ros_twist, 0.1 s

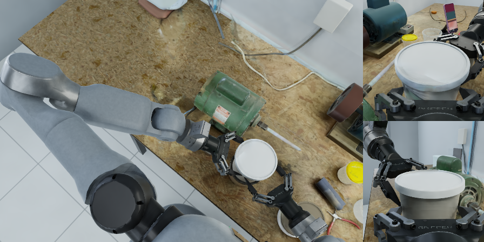R 321 38 165, 32 92 -22, 95 -32 0, 98. L 319 84 163, 35 -79 -51, -91 -41 0, 99. Camera 26 109 1034, 28 23 -93, 64 -77 0

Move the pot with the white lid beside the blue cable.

right_twist: {linear: {x: -0.004, y: 0.004, z: 0.058}, angular: {x: 0.00, y: 0.03, z: 0.00}}
right_gripper: {position: 0.058}
left_twist: {linear: {x: -0.001, y: -0.004, z: 0.057}, angular: {x: 0.00, y: 0.00, z: 0.00}}
left_gripper: {position: 0.058}
